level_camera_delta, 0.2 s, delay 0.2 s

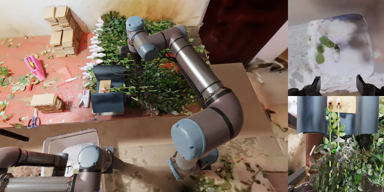R -43 742 565, 1 100 0, -7 0 100, 79. L -679 1406 -37, 0 100 0, 7 0 -100, 70. Camera 1847, -1 89 46, 100 1 0

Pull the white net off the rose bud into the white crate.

R500500500500500500499 L502441500500500499509
